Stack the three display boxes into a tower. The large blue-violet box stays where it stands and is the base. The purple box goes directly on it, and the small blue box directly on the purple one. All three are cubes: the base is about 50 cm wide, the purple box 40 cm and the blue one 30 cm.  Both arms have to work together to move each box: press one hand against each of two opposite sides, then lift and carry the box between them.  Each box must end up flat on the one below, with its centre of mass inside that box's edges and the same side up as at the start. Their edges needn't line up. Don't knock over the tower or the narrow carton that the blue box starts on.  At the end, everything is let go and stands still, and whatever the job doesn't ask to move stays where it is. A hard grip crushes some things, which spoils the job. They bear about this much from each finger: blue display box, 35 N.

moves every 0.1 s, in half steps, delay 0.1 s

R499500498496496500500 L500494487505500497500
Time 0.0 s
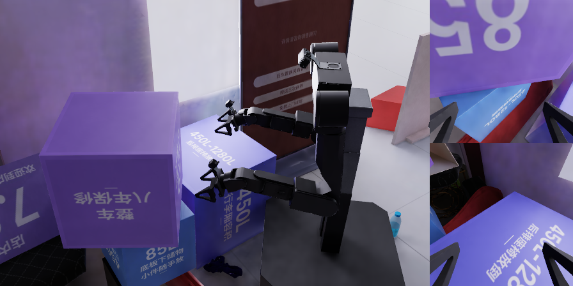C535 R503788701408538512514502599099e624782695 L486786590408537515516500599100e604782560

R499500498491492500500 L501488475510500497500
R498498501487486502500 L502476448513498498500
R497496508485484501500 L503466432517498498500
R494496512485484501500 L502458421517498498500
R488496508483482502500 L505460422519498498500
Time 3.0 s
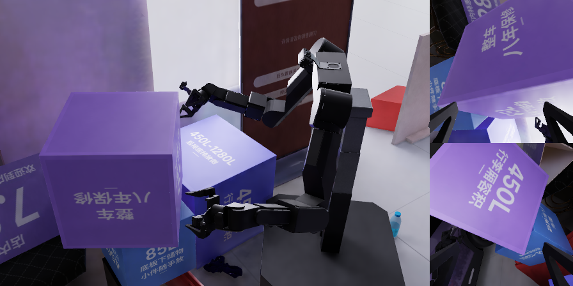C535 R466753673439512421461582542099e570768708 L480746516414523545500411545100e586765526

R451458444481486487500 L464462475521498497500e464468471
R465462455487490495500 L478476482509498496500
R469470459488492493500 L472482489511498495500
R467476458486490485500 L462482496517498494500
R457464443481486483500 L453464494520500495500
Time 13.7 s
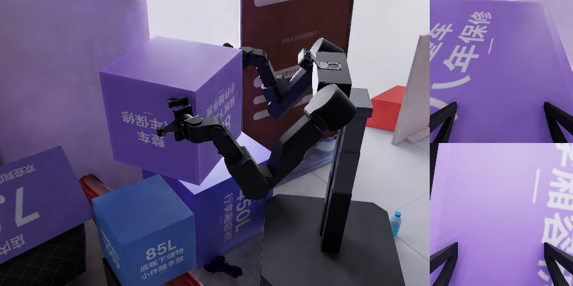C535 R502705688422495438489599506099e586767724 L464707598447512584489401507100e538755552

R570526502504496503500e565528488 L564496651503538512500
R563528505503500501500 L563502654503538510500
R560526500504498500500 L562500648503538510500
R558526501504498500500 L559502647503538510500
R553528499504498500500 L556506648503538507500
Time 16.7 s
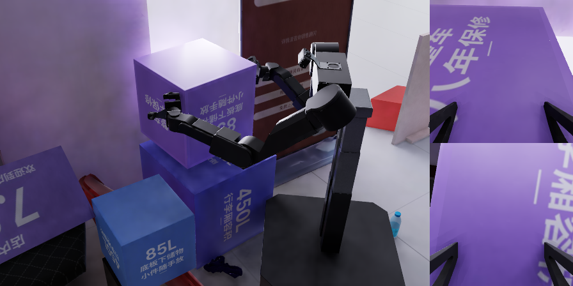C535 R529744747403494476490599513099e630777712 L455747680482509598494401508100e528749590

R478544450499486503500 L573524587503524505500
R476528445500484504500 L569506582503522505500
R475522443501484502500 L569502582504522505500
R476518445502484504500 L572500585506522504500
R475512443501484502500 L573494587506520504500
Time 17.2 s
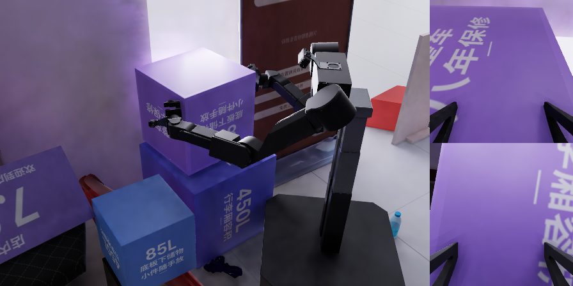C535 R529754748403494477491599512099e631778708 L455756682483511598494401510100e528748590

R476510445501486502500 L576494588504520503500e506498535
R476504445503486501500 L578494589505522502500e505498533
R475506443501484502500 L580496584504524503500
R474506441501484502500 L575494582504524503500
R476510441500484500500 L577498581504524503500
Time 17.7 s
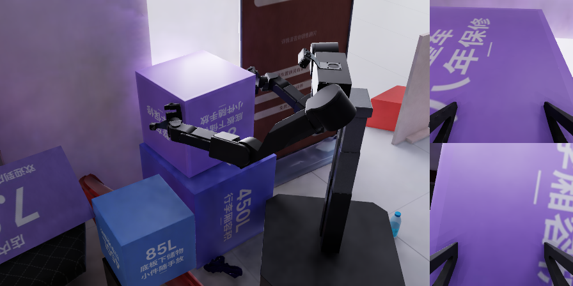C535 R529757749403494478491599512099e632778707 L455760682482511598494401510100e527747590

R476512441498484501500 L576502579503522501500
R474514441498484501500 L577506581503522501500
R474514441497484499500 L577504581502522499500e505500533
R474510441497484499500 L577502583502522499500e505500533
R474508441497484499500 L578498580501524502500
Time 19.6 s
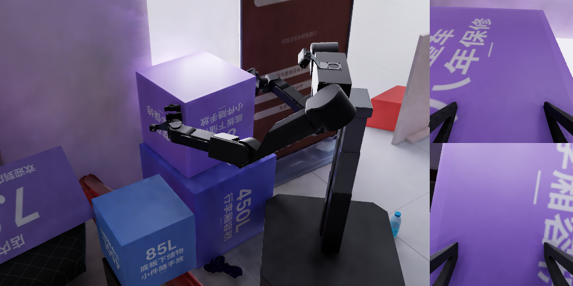C535 R529759749403493478490599513099e633778706 L455761683481510598493401509100e526746589

R520510504 L482498486500502500500
R542512509500500496500 L473506471498498501500
R561516517502502490500 L466508457499494503500
R572520497505504482460 L477520442500488504500
R567514472507504477460 L485530427498482505500
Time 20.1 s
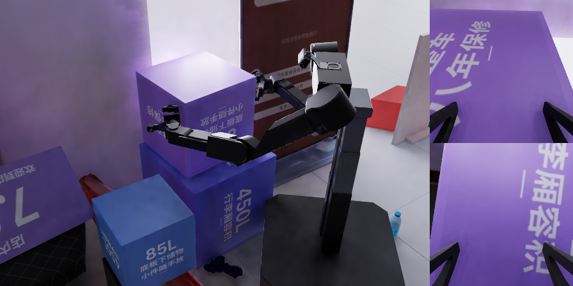C535 R537762750403496478494599511092e638777705 L453761680482510598495401509100e525745588

R561508455511502477460 L498534421497482508500
R559512447509504478460 L513538430497484508500
R557514444508504476460 L520528439498484510500e541548438
R558512441509502478468 L522524440497484512500
R536502460509500487488 L519518456497492508500
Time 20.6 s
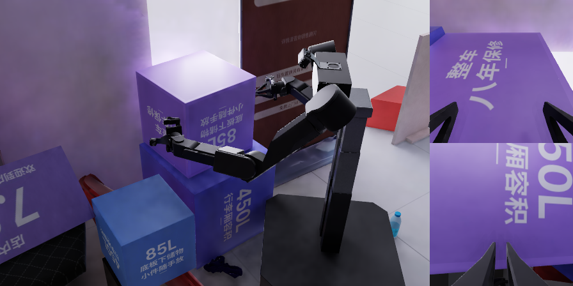C535 R552767739404519482516598515000e655772697 L453769665464510593499400510100e533755577

R528506456509498487500 L522522458496490506500
R527514445513496481500 L526524457495484507500
R534518424512494479500 L535534443495484507500
R525510441507494488500 L524530453495490503500
R512506441511492490500 L520524455494488505500
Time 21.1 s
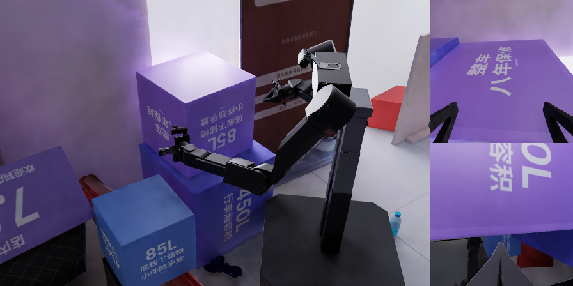C535 R559771729407532483528593522000e664768691 L458777658455512589499401512100e542763569

R506512435515488486500 L520516455495484507500
R509514412515484486500 L534526446495482507500
R509508440511490490500 L527530454493488503500
R499506438510488493500 L526526457495490503500
R493510435515486490500 L522520454494484505500e551526478
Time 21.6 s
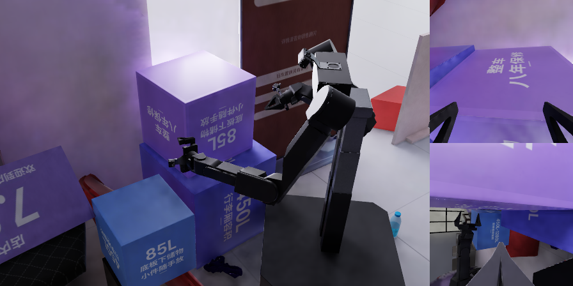C535 R560775716412543480535587534000e669765686 L464784650444515582499401517100e552769563

R491512413515480490500 L532528447494482505500e565530473
R496504442509488496500 L529528459496488500500
R490504443510488497500e497502490 L526524461495490503500
R481510438516486497500 L522516454493484508500
R473510415514480498500 L534530446492482506500
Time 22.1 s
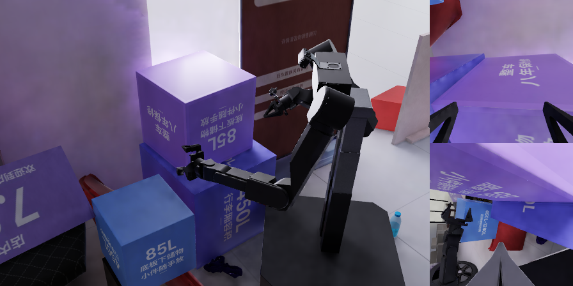C535 R558780701418553477537578550000e668766685 L469790642433516572499402521100e562774560

R482502444508486498500 L531532458494490501500
R473498449508486503500 L526526457494488501500
R463504447515486504500 L519518451493484503500
R454508427516480506500 L531526445493482503500
R469506450508488503500 L528530456492488502500
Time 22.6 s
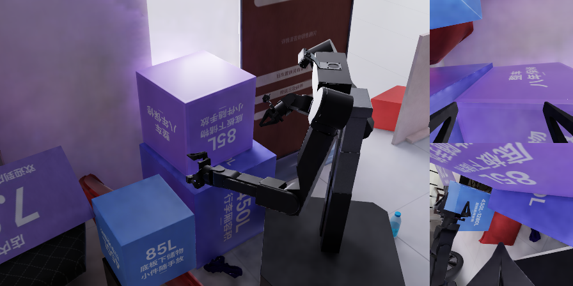C535 R552782690422557475531571563000e664769686 L475797636425519563496403524100e570777558

R468512457508488503500 L523526456493490499500
R459516456515486504500 L518522449492486502500
R445518437514480506500 L524528440492484502500e553508486
R462510458507488505500e466516516 L525530455493490499500e543508488
R465516464508490503500e467514518 L521526456496488497500
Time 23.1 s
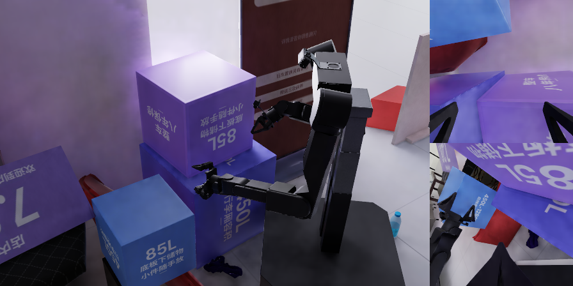C535 R541785678422556471520565573000e653775687 L482808625418525552489405529100e580779555

R455518462514484506500 L517522456496488500500
R440518453518480509500 L521530446495484498500
R461516474513488505500 L522528458494490496500
R465518473512486506500 L519528457494492496500
R456520468515484508500 L512528447494488496500
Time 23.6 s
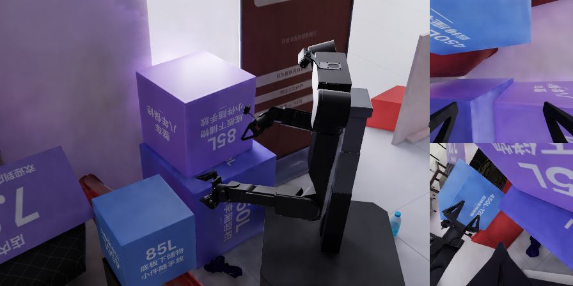C535 R531787670422554469509559580000e644779688 L485813619415527545485405529100e587780554

R442524459520482508500 L519540433492484493500
R459514475513488505500 L518532449493490495500
R465518473511488504500 L515534448493490495500
R454520469517486507500 L510538438492488493500
R442524457520482508500 L515550426490486489500
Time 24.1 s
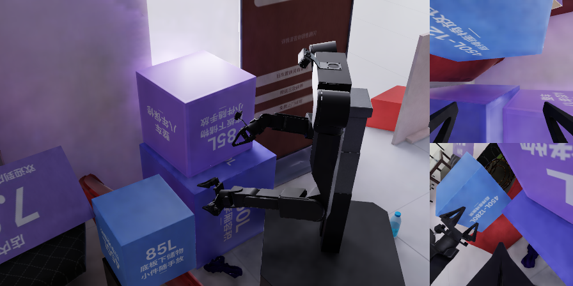C535 R520791662422552466496551586000e633782690 L487818611412531536479407529100e591780553

R460514473512488506500 L516540441493490490500e524498491
R466520474513488505500 L514538442494490492500e522498491
R457524470517486507500 L511538439496488491500
R442526457519482507500 L515550435494488487500
R457514476513488505500 L513538449495490489500
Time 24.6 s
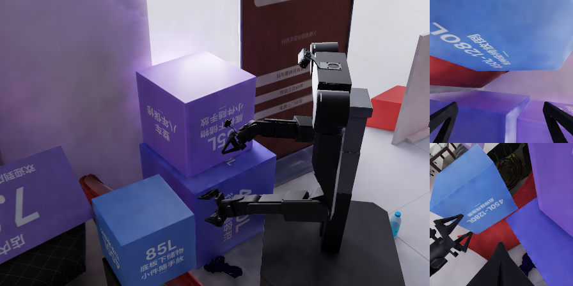C535 R507794653422550463482540590000e620783692 L489826600412538527470409529100e594780552

R463518473513488505500 L514538447495490489500
R458524467517486507500 L511536439497488488500
R445528455519482507500 L514546427494486487500
R458516473512488506500 L512536441493492490500
R468516475511490504500 L512532446494494492500
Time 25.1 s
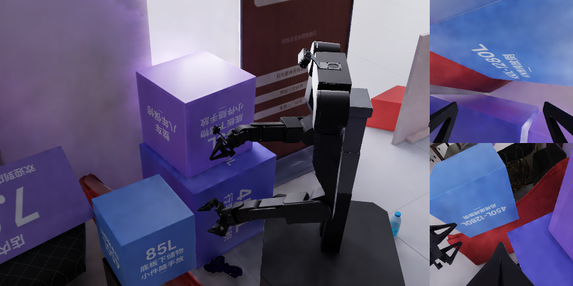C535 R495797646423549460470527591000e605783693 L490834592413546519460412527100e595780552

R471520472511490504500 L508528447497492493500
R468520466511488504500 L510528446496492491500
R467508474510492506500 L507524450494494492500
R479508479509494505500 L504514458494496496500
R488512479507494501500e473492509 L503514461494494496500
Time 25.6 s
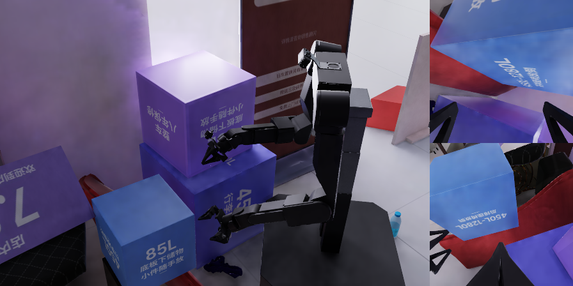C535 R487800641423549458463519591000e595781694 L491839586415551515454415526100e596780551

R489508481505494502500e476492509 L502512463496496497500
R487504486505494502500 L503510465496496497500
R489508496505496502500 L502510463496496497500
R490510494505496502500 L501506464
R492510493507496501500 L502510463495496498500
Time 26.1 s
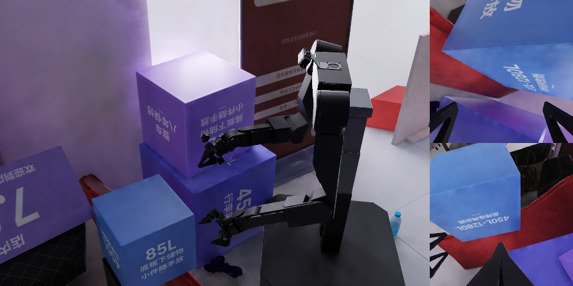C535 R484801637424549457459516590000e590780694 L492842583416553513451416525100e596780551

R492506497507496501500 L501508466495496498500
R496502495 L501504471
L500502473
R504504498 L501500475
R504502498 L499500476
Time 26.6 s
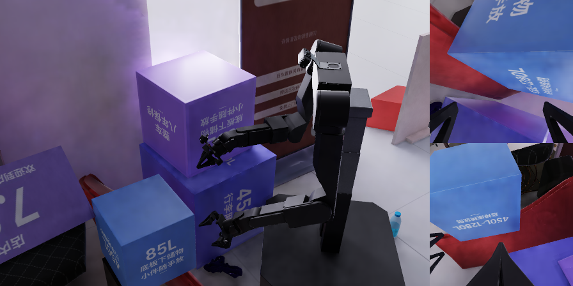C535 R483801637425550457458514590000e588780694 L493843581417554512450417525100e596779550

R504502498 L499500476
L499498480
L501502488
hold
hold
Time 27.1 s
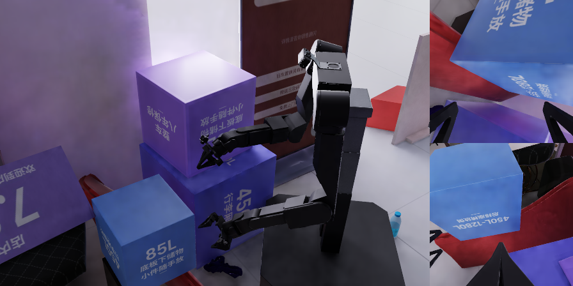C535 R483802636425550457457513589000e588780694 L492842578416554510450417525100e595779549

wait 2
L487502491
L474502479499498498500
L465500473
L455488475
L461492479
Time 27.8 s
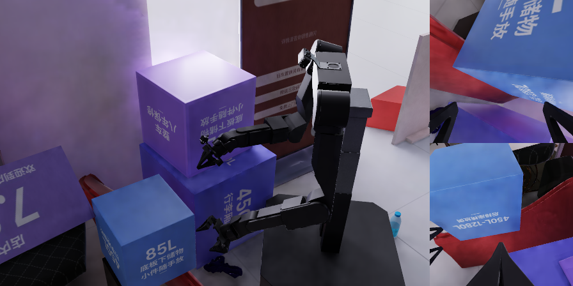C535 R483802636425550457457513589000e588780694 L488843575417555510448418525100e592778548

L468496475
L473498462
L474494450
L474496441
L473494440
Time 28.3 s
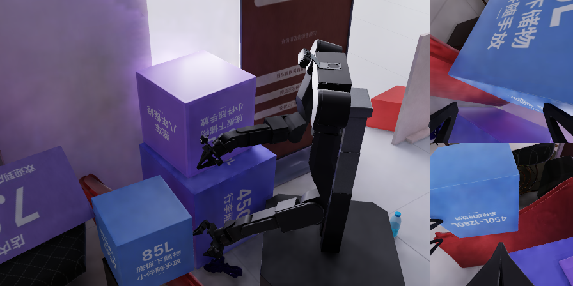C535 R483802636425550457457513589000e588780694 L484844568417555510448418525100e587777546

L471494445497498499500
L470494448
L465492450
L464494448
L465494455
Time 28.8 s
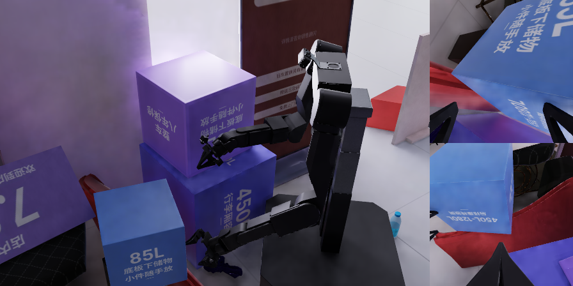C535 R483802636425550457457513589000e588780694 L479844556418556510448419526100e582774541

L468496462
L474496475
L479496479
L487494486
L495492489
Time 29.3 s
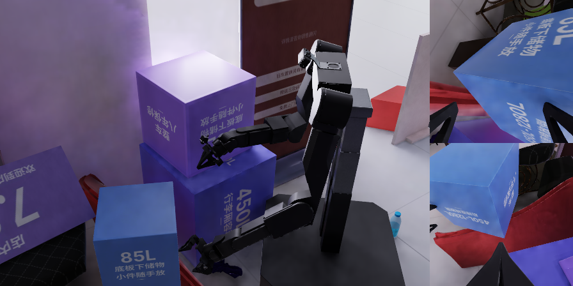C535 R483802636425550457457513589000e588780694 L474844548418556509447419526100e578772539

L508472507498504505500e531506496
L519452522495508509500e555508489
L515416546490518516500
L504392563488524521500
L485366571485526525500
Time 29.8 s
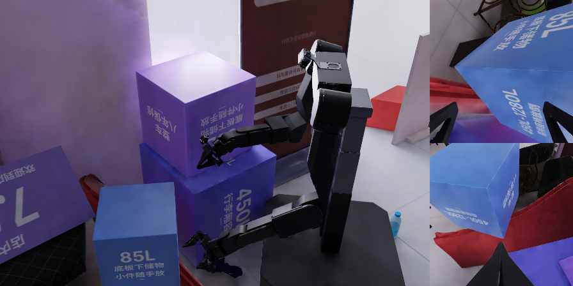C535 R483802636425550457457513589000e588780694 L479837551417554511451419532100e584772537

L483362575487526524500
L482366578490522516500
L479374572491516509500e495498498
L464368573495512503500e469502510
L453366574499504498500
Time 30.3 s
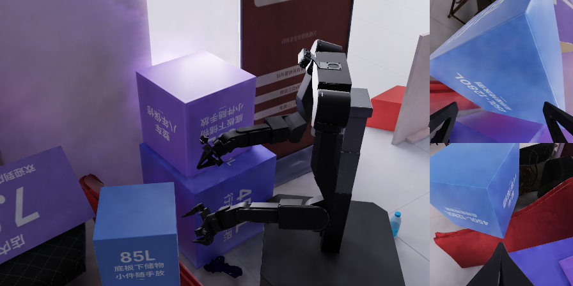C535 R483802636425550457457513589000e588780694 L477813563417553516460422548100e586770533

L425354576503500496500
L421366585506498490500
L422402578511496495500
L425430570513498500500
L436464555512496492500
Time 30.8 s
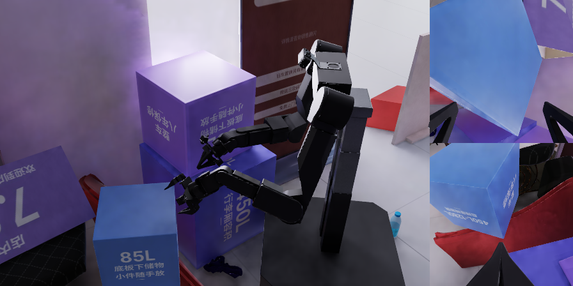C535 R483802636425550457457513589000e588780694 L459785575421560514450425543100e565767540

L460492537507496492500
L452490539510496497500e455496549
L443498543512496497500
L426500544513492496500
L445488533511496499500
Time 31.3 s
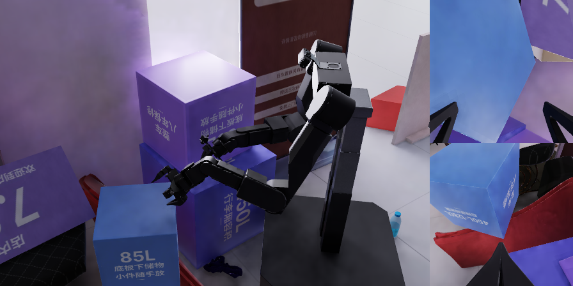C535 R483802636425550457457513589000e588780694 L448785581424563514444425536100e553765549

L455500526511496499500
L456508523511496499500
L457512534512496497500
L459498535511498499500
L471498527509498500500
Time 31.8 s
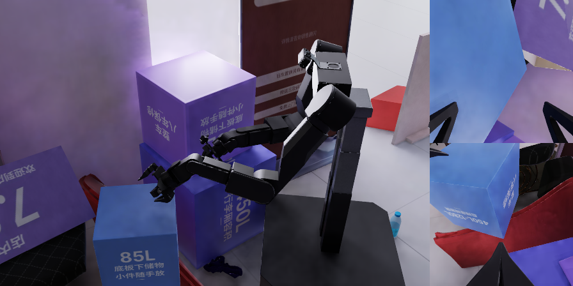C535 R483802636425550457457513589000e588780694 L437785584423562515443423528100e544761556

L477502522506498499500
L481502525
L481498529507500501500
L480496527507500501500
L482498527
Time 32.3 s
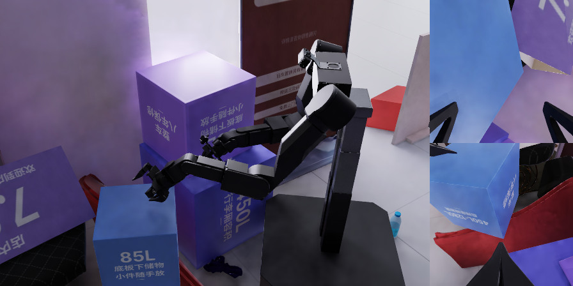C535 R483802636425550457457513589000e588780694 L432786585423562515442422524100e540759559

L481496525505500502500
L484494526
L492496526
L495494522
L497492521
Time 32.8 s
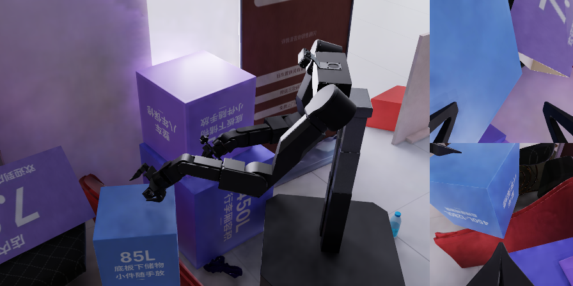C535 R483802636425550457457513589000e588780694 L429787586423562515442422522100e538758561

L495492522
L495492522
L496492520
L498494510
hold
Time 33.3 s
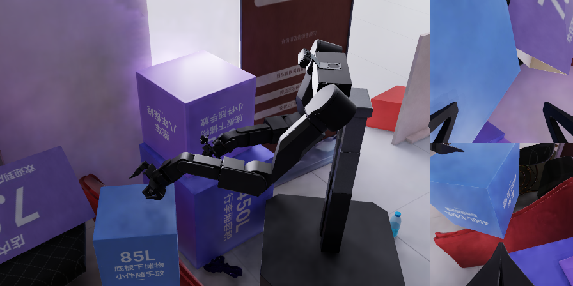C535 R483802636425550457457513589000e588780694 L429786589423561517443421522100e538758562

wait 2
L500514500
L501528497
L505544497
L510548497499500494500
L513546500501500493500
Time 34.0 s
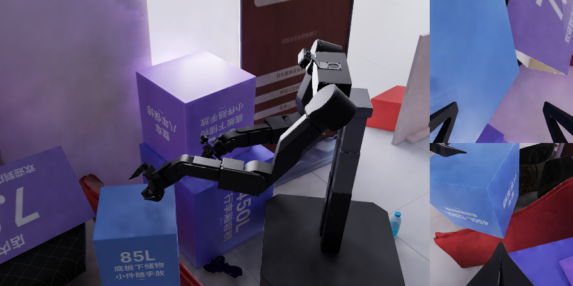C535 R483802636425550457457513589000e588780694 L428788589421559517444420522100e538758562

L515544499499500494500
L517544498498500492500
L521548497499500489500
L521546497497500490500
L523546498498500492500
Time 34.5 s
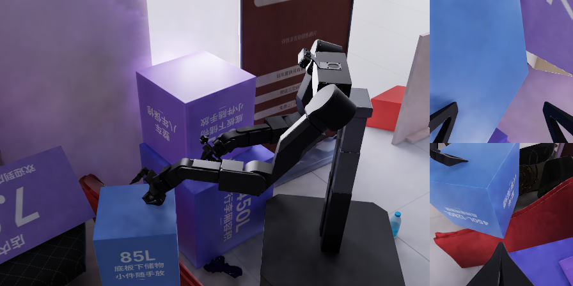C535 R483802636425550457457513589000e588780694 L428793588423561517442421521099e539759562

L530550503497500490500
L541556507499500489500
L553556519499500489500
L566558526499500489500
L571560532497502490500
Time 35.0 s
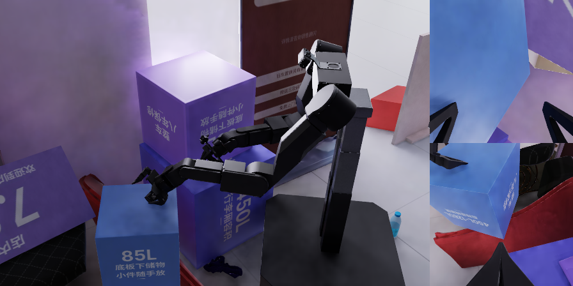C535 R483802636425550457457513589000e588780694 L432794591423562516442421521099e541761563

L575562535498502492500
L557558521499502489500
L558558519499502489500
L559556512497500490500e545532514
L564556514497500490500
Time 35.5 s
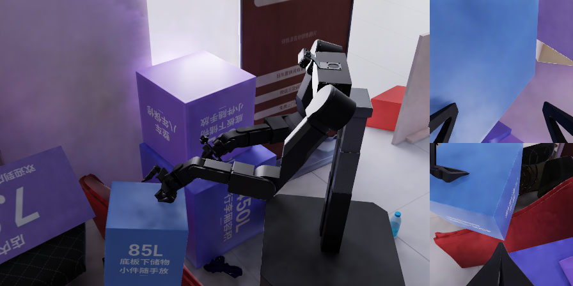C535 R483802636425550457457513589000e588780694 L440796596422561517443421521099e548767565

L548552508499500489500
L544552499497500490500
L546552498497500488500
L549550501497500488500
L549550501498500487500
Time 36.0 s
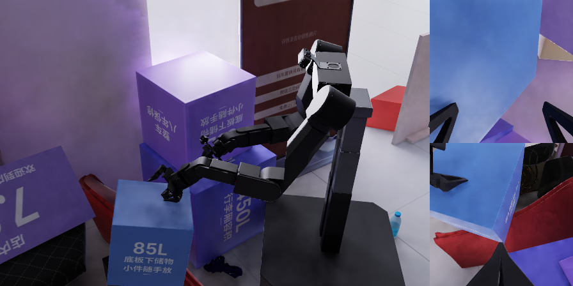C535 R483802636425550457457513589000e588780694 L444797598422561517443421521099e553770567

L547550500499502489500
L545550496497500490500
L544548494496500491500
L538548495497500490500
L532546493497500490500
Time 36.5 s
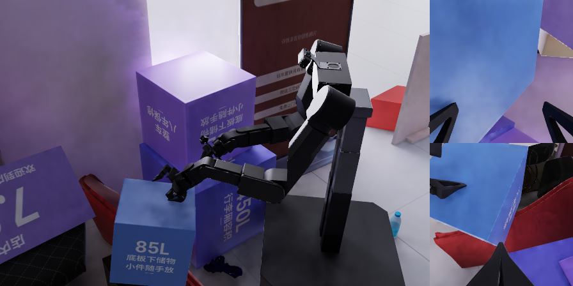C535 R483802636425550457457513589000e588780694 L448798599422561518443421521099e556772567

L529546491497500488500
L529546491497500488500
L526544490495500489500
L526544490496498491500
L526544490497498490500
L527544491497500490500
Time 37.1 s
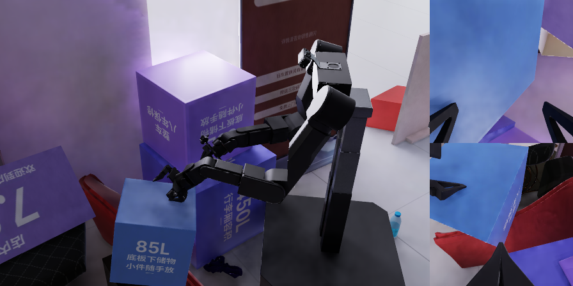C535 R483802636425550457457513589000e588780694 L449798599423561518443421521099e557773567

L544548490497500490500
L559550489496500491500
L573554489495500489500
L577558490497498488500
L570556489497498488500
